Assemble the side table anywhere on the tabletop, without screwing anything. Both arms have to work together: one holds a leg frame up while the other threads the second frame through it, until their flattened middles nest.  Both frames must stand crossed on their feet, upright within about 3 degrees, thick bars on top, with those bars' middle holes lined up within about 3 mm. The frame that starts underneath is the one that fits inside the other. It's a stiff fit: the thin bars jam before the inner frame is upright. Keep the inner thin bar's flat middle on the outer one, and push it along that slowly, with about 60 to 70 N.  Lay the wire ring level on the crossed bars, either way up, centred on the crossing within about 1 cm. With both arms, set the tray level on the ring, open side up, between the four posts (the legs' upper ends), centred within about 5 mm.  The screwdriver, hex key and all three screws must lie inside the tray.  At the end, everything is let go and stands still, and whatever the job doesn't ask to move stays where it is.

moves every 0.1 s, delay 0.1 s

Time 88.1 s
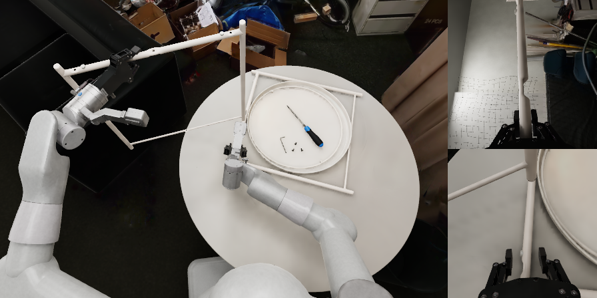C567 R514768361509572569599501486038e577716274 L447645373558495581506600502016e399667244

R501502499
hold
hold
R501511500 L491500499
R501520499 L482500498
R501526497 L475500499
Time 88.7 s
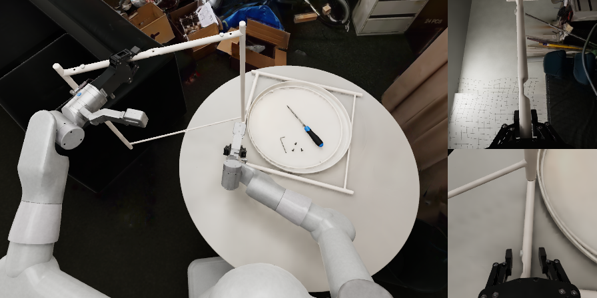C567 R514771361510572569599500485038e576717274 L446645373559495581506600502016e399667244

R501526496 L475499499
R502516488 L477499498
R502507479 L476499498
R506503476 L475499498
R509503476 L476498498
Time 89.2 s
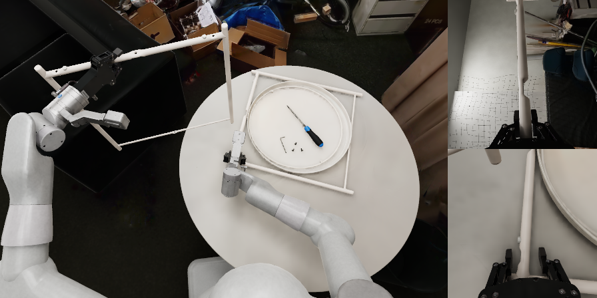C567 R514777356510572569599500486038e576720271 L435646372559496581506600501016e398667243

R511503478 L485498499
R510504478 L494497500
R509497499502500499500 L499496499
R507490519504500499500 L499496499
R507485526504500499500 L499496499
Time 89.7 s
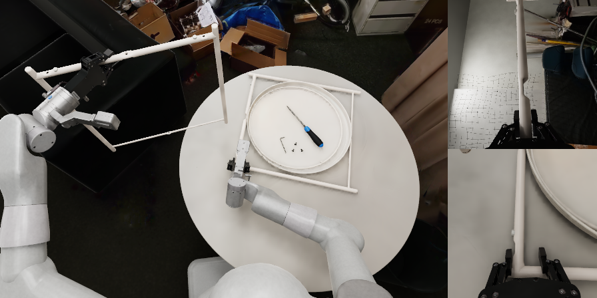C567 R517776350510570570599500486038e582722268 L430646372558496581506600501016e398667242

R507487530506501499500 L499498499
R507490534508501499500e494497504
R506492532508500499500
R504495522506500499500
R504496519505501499487
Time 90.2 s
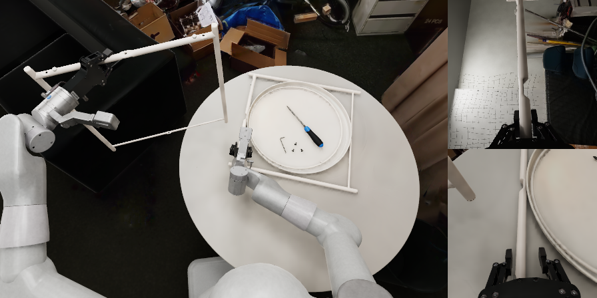C567 R520771365511561578599500486038e580719271 L430646371558495581506600502016e398667242

R503497517504500500487
R503497516504500500491
R503498513504500499500
R502499510503500499500
R502499507
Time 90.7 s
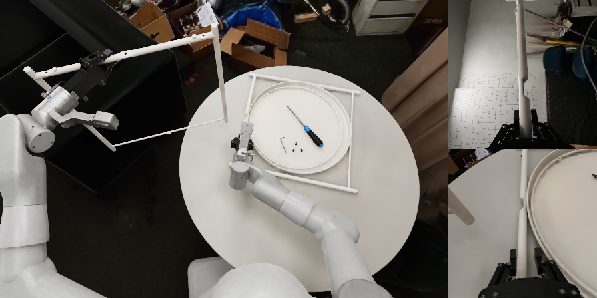C567 R521770373511556582599501486026e578718273 L430646371558495581506600502016e398667242

R502498507502501500500
R501498507
R500499506502500499500
R501499506
R501500504502500500500
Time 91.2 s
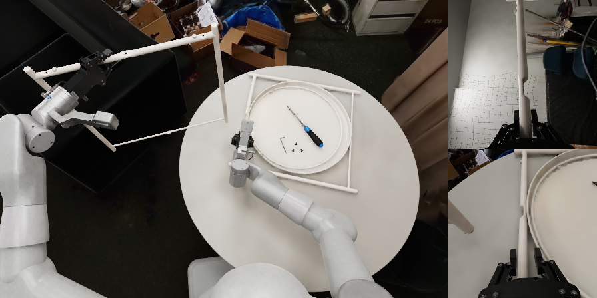C567 R522769376512553584599501485026e577717274 L430646371558495581506600502016e398667242

R501500503e499503497
hold
R501503498
R501502499
hold
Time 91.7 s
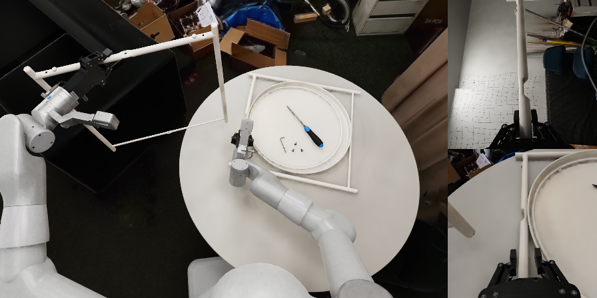C567 R522769377512552585599501485026e575718273 L430646371558495581506600502016e398667242

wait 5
R500507503500502500500
R499515505500504500500
R495517504500504500500
R495516504500503500500
R496512503
R497509501
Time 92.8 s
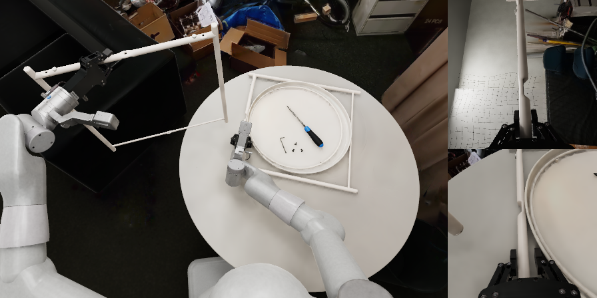C567 R522776379517552584598501479025e568718273 L430646371558495581506600502016e398667242

R497504505
R496501509
R496499511
R496499511
R495499511
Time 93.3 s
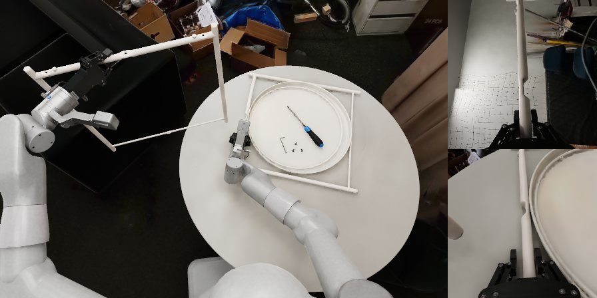C567 R521778383517552584598500480025e563717274 L430646371558495581506600502016e398667242

R495499511
R496500507500501500475
R497500502500501500475
R494500500500499501486
R495500499500499501486e501497503
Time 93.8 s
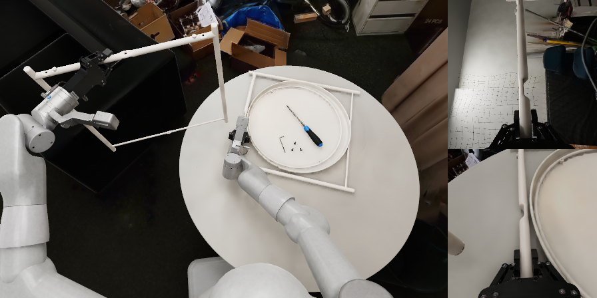C567 R521779386519551584598500478016e558714275 L430646371558495581506600502016e398667242

R497485501500499504486
R498470502501499507490
R498473505503499506490
R502473503503499506490
R505466500503500507490
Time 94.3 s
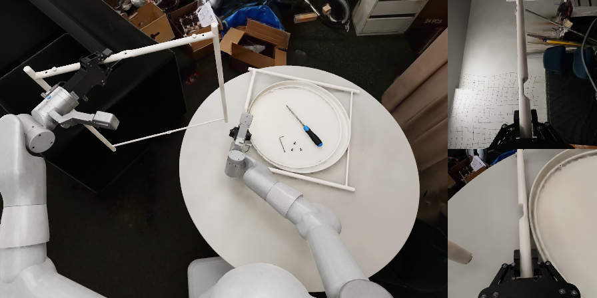C567 R521772386515552584597507478016e566713277 L430646371558495581506600502016e398667242

R508460500503500508490
R507473501502500505490
R509473501502500506490
R510466499503500507490
R513460500503500508490
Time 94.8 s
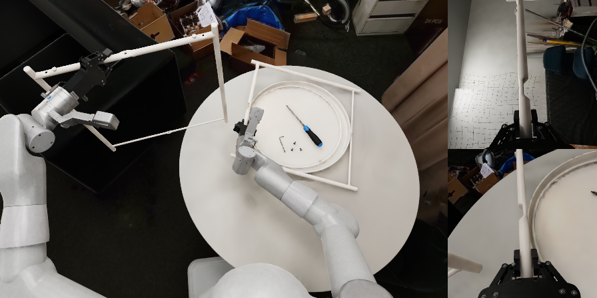C567 R524758385509552585596519479016e579713277 L430646371558495581506600502016e398667242

R510473501502500505490
R510472501503500506490
R511466499503500507490
R513460499503501509490
R509472500502501506490
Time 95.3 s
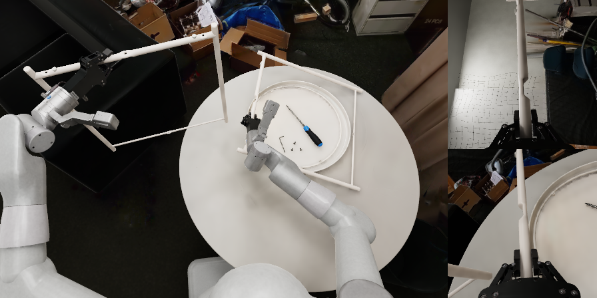C567 R530743384502550586593531480016e590712276 L430646371558495581506600502016e398667242

R510473499502500505490
R511467498503500507490
R514460499504500509490
R510472500503500506490
R510473499503500506490
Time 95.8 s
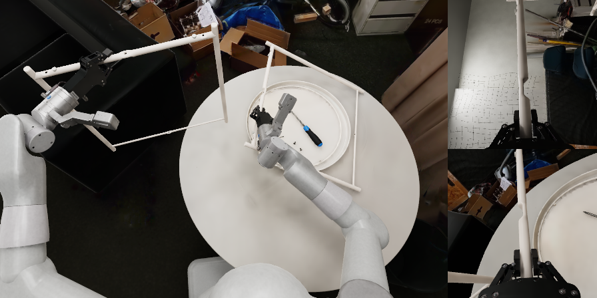C567 R535730383497548588589542480016e598710274 L430646371558495581506600502016e398667242

R512467498503500507490
R515460498503500509490
R510471499503500506490
R511473498503500506490
R514468497503500508490
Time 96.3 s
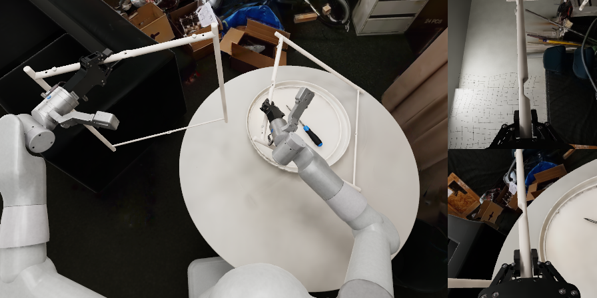C567 R541717382492546589583552481016e605708271 L430646371558495581506600502016e398667242

R519462497504500509490
R513473498503500505490
R514474498503500505490
R517469496503500508490
R522464496504500509490
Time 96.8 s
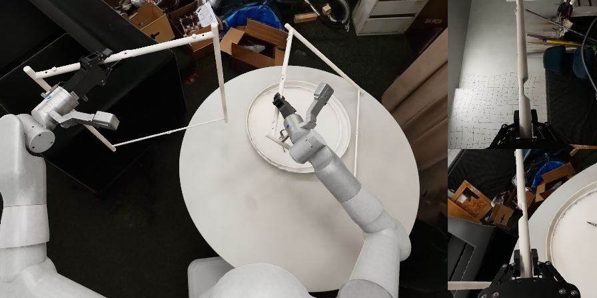C567 R549705380487542590576562482016e611706268 L430646371558495581506600502016e398667242

R514475498503500506490
R516476498503501506490
R520471497503501508490
R525466498504501509490
R517477499503501505490
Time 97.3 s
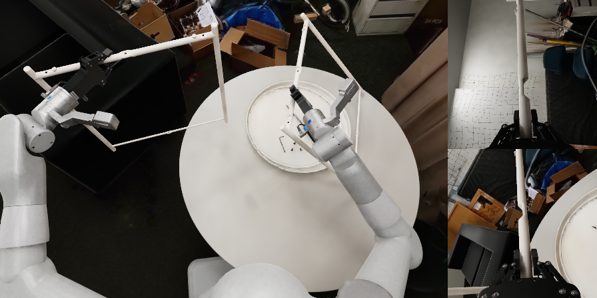C567 R559693379482537591567572483016e618703264 L430646371558495581506600502016e398667242

R518478499503501505490
R522473498503502508490
R528469499504503509490
R519479499503502506490
R520480499503502505490
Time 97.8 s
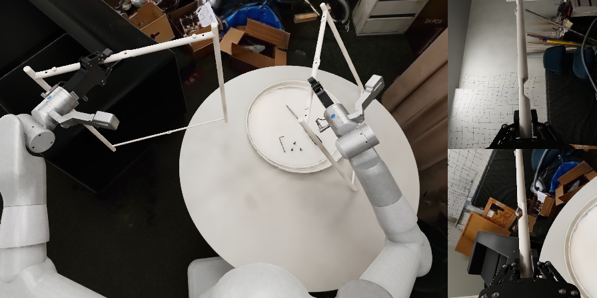C567 R570683379481532593557580484016e622701260 L430646371558495581506600502016e398667242

R524475499504502507490
R529471500504503508490
R520479500503503505490
R520477499503503505490
R524472498504503507490
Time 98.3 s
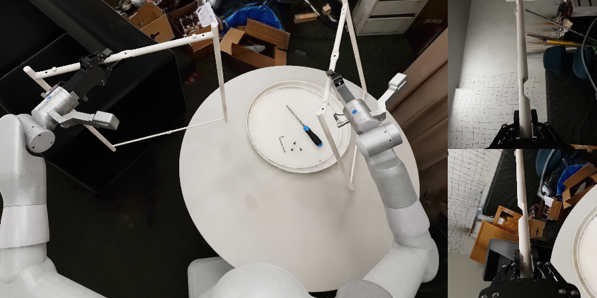C567 R580674379481528594548587484016e625700257 L430646371558495581506600502016e398667242

R530468499505504508490e499503499
R520476499504503505490e495506502
R517476498504503505490 L512498506501498497490
R520472497505503506490 L523496511501497495490
R527466497506504506490 L532497512501498495490
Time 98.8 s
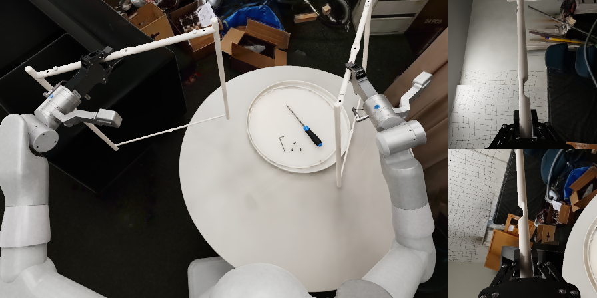C567 R591665378484522596537592485016e625701257 L432644373556493583509600503016e398667243

R519473497505503504490e494505505 L523500507501499497490
R518472496506503504490e491507506 L523499508502498496490
R519468495507503506490 L527499513502496495490
R524465494508504506490 L536497514502497494490
R516474496506503504490 L526498508501499496490
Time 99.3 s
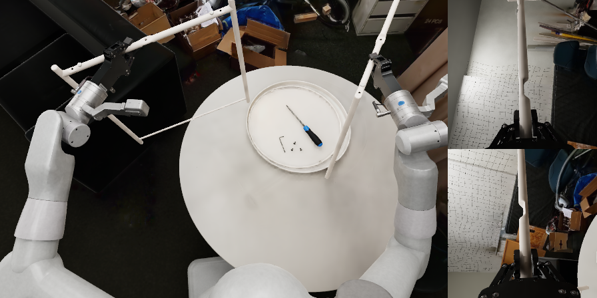C567 R602654377488515598528595488016e624702258 L445643379550485585517598507016e400669247

R509474495507503503490e491505508 L524499508501499496490
R506471494508504504490e488507510 L528499513502497494490
R503467492509504506490 L537498514503497494490
R500474493507502504490 L527500508501499497490
R494478491506502503490 L524502508501498496490
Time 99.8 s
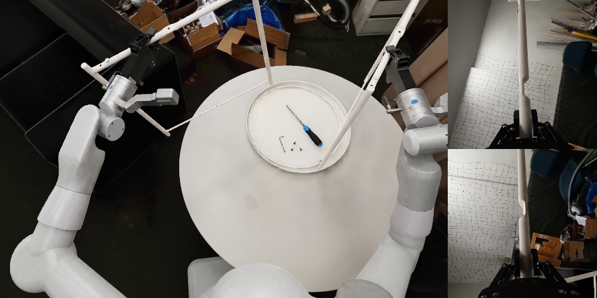C567 R607646376494507600520598494016e621704260 L459641385544478587526596511016e406671254

R488477488507503504490 L528502513502496494490
R483475486508502505490 L538502513503497494490
R487482490506501503490 L527501507502499497490
R480486488504498503490 L519504507501499497490
R471487483504497503490 L519508510501497496490
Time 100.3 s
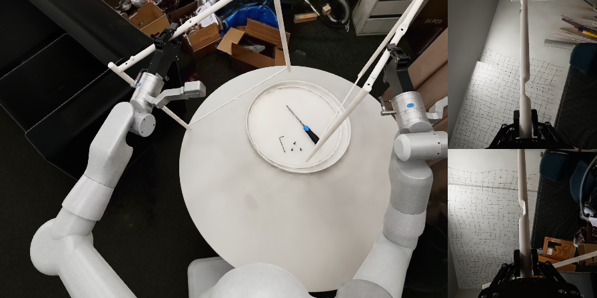C567 R603640371498501600513599500016e618706261 L471642391537472588533593516017e413674262

R464486480505496504490 L526509511502497496490
R477488486504497502490 L520506506
R477490487504495501490 L510509503
R471490484504493502490 L504513502500500500490
R464490480503491503490e499502499 L505515502
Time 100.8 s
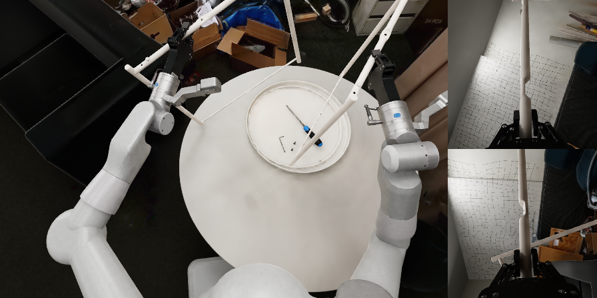C567 R589639365491498600508600503016e615708262 L478645394533468589537591519017e419677266

R478491486503495502490e502499499 L506510501500500500490
R478491486503495500490 L491505498501500497490
R473491483503493501490 L476503495502500494490
R464491480502490501490 L468504493501500494490
R477492486502494501490 L480504495500500496490
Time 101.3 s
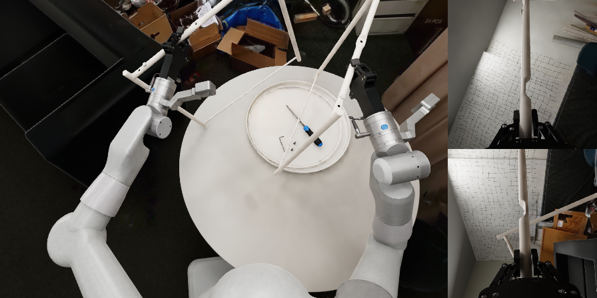C567 R575638357479497598504600504016e614710262 L472648393530465589543588520017e417680264

R478490485503495501490 L480505495501500496490
R473489481503493501490 L473507493502500494490
R465491479502491501490 L465508493501500493490
R477490485502494501490 L477507495500500496490
R478489485502495501490 L479509494501500496490
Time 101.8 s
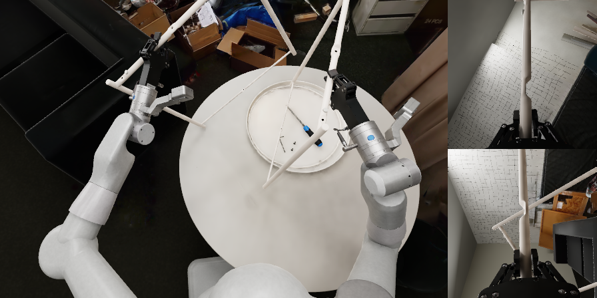C567 R562639350467498594503600503016e612711263 L458649390526460588551583523017e412683259

R473489482502494501490 L473511493501500494490
R466489478502492501490 L466513493500500493490
R477489484503495501490 L478511495500500496490
R477488485503495501490 L480512496500500496490
R472488483502494501490 L477514495501500495490
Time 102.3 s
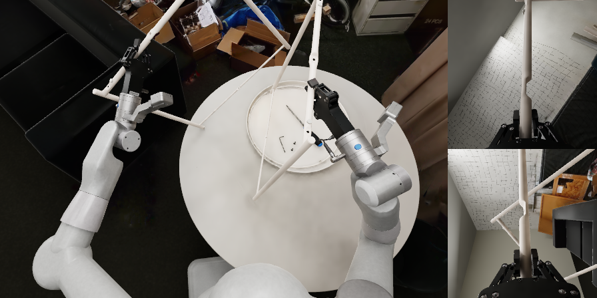C567 R549638343458499591502600502016e609710266 L445651387521455587560576525018e408686254

R465488479502492501490 L471516494501499494490
R477488485503495501490 L481513496500500496490
R477487486503495501490 L495509499
R472487485502495501490 L503506500
R465486481502493501490 L503506500
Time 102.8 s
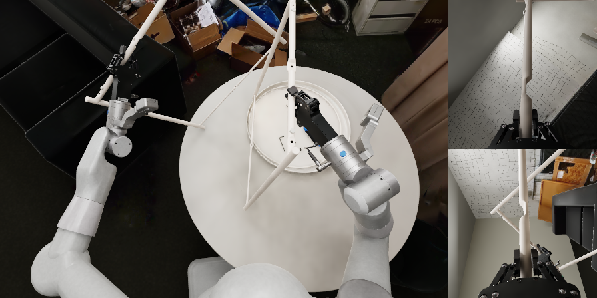C567 R536637337449500586501600500016e605708271 L435654384517452586565571527018e406688251

R477486486503496501490e497488510 L503506500
R478485487503496501490e498487510 L504506500
R472485486503495501490 L504506501
R466484484503493501490 L504506501
R477487489502496501490 L503505501
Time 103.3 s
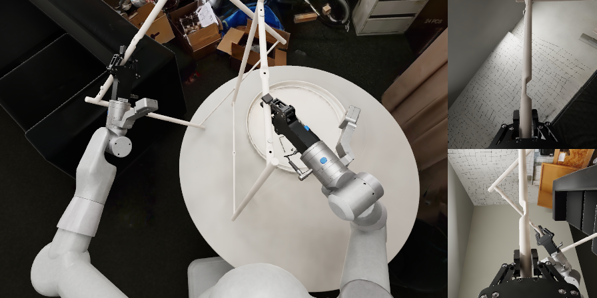C567 R521635330441501581501600500016e601703277 L436654384517451586565571527018e406688251

R478485490502496502490 L502505501
R474484489503496502490e491485513 L502505501
R471484487503495501490e491483513 L502505501
R477484489503496501490 L502504501
R482484491503497502490 L502504501
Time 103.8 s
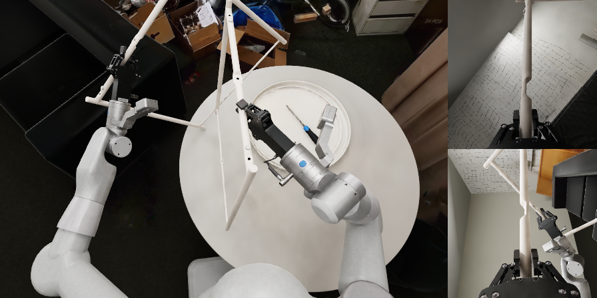C567 R508633326435502576501600499016e596698282 L436654384517451586565571527018e406688251

R485486493503497502490 L501504501
R488487495503498501490 L501503500
R490488495503498501490 L500500500
R493489495503499502490
R495490496503499502490e500493503
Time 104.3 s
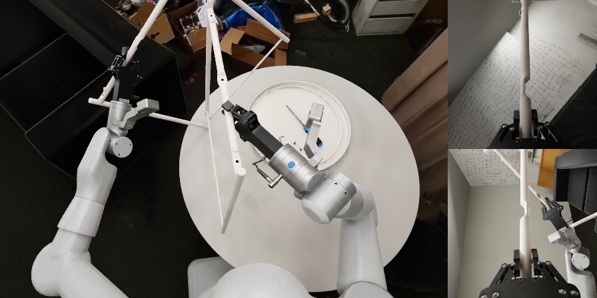C567 R501631323431502573501600499016e591695285 L436656385518452586565571526017e406688251

R495489496503499502490e501492503
R496489497
R496489497
R496489496
R498490497
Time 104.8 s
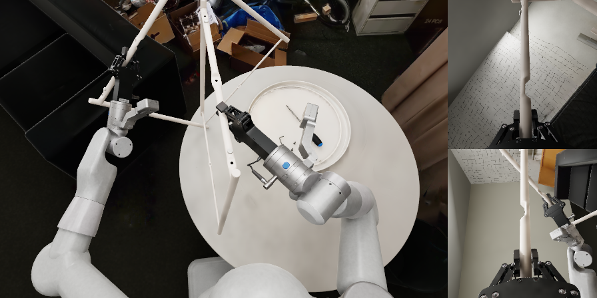C567 R498630322431501572501600500016e591693286 L436656385517452586565571526017e406688251

R500491498
R501492498
R501492498
R501492498
R500493498
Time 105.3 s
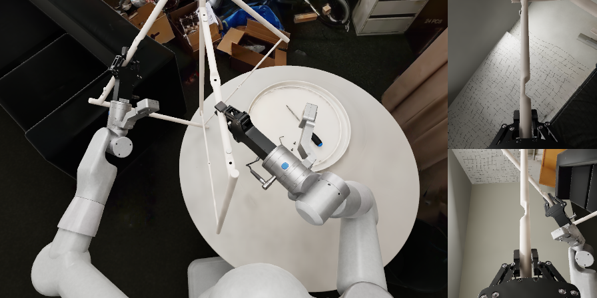C567 R498629322431500572500600500016e590693286 L436656385517452586565571526017e406688251

R500495498
R501497499
hold
hold
hold
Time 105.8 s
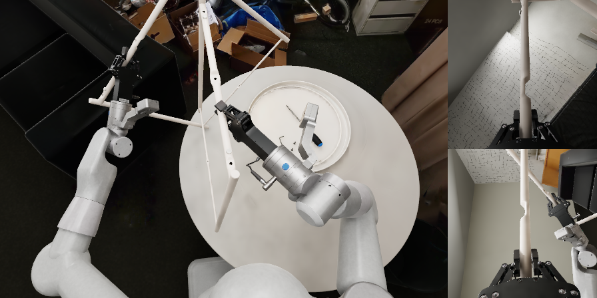C567 R498628322431498572499600502016e590692286 L436656385517452586565571526017e406688251

hold
R498500505498497496490 L498500501500502500490
R496501511497495493490 L497500503501505500490
R497502513497496492490 L496500503501505500490
R497502510498496493490 L497500502502505500490
R497503511499497496490 L499499502502505500490
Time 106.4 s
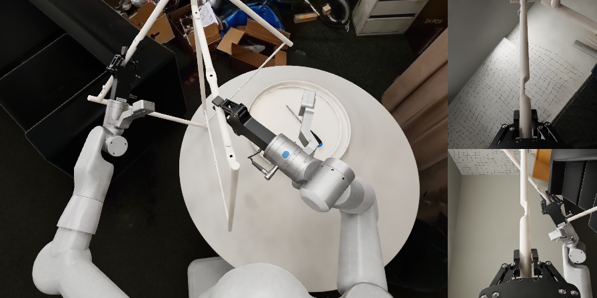C567 R496628325426507567509600500016e590690287 L436656385523451584566571523017e407688252

R498504513 L499499504501505500490
R497505514500500500490e490512499 L499499504501505500490
R497508515e488514498 L499499504501504500490
R497508514500500501490 L502498504501504500490
R498508514 L503497504501505500490
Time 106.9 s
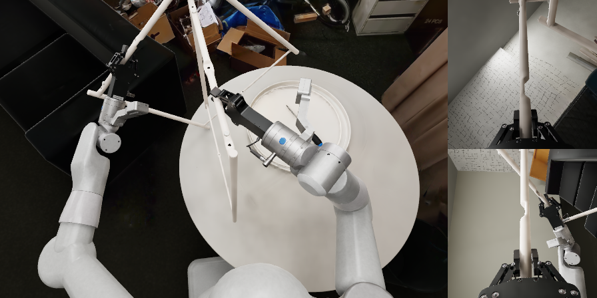C567 R495630331426507567511599501016e587692287 L436656387531450581568571518016e410687255

R505507516 L512494506501505503490
R511508517500500500490 L520491509500504505490
R515509520e500516493 L528489507500504506490
R516512523500500500490e497518492 L531489504501503506490
R507520523499500500490 L533489502501501507490
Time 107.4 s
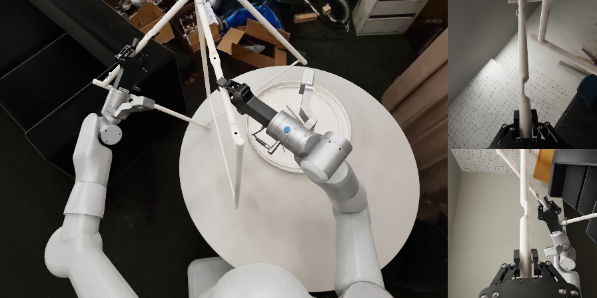C567 R500632340426505567510599504016e588698285 L446653390541453578563577513016e414685260

R500524521500500501490 L536490500500501507490
R496526523 L537491498500501507490
R495528526500500499490e488520491 L537492497501501508490
R493525530e481517494 L535494500500501507490
R490520531 L531496504499500506490
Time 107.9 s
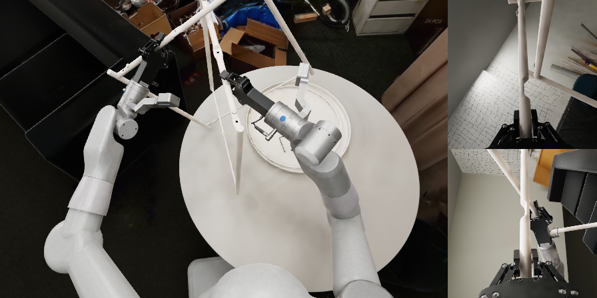C567 R500642352426503568511599507016e586705281 L464649390549459577552585513016e415682262

R492512517 L517498504499500503490
R494509518 L516499503499500503490
R492508523e483501502 L517499505499500504490
R493507519e482502502 L515499503500500503490
R493503514 L511500503500500502490
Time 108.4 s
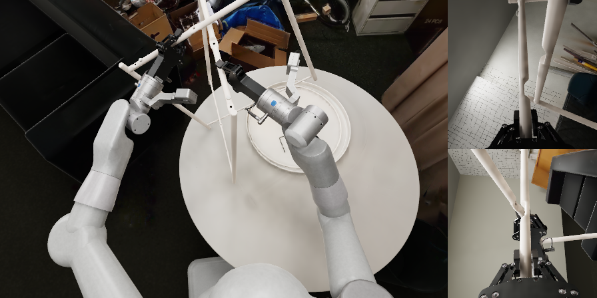C567 R497647365427504568511599506016e580707281 L474648392552464577545589511016e418679265

R493502514 L508500504499499502490
R496502514 L509500503
R495501510 L506501502
R494501508 L505501502499500501490
R495500503 L503501502
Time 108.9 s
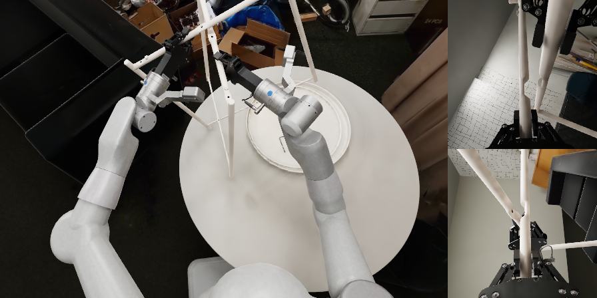C567 R496649372426503568510599506016e577705283 L479648393552466578542590511016e420678267

R496499502 L502501502
R497499503 L501501502
R497498503 L502501502
R497498503 L502501502500500501490
R497498503 L502501502
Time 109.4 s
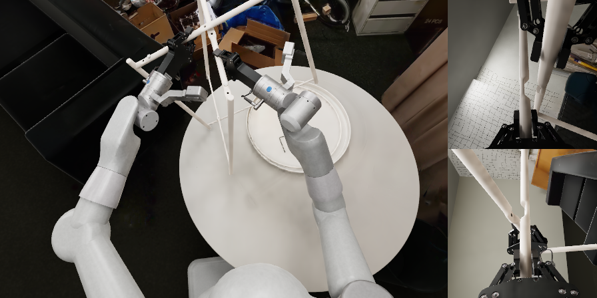C567 R496649375426504568510599506016e576704283 L481648393553467578541590511016e420678267

R497499503 L501501502
R497499501 L500501502
R497498499 L499501502
R496498498 L498501501
R496499497 L498501501
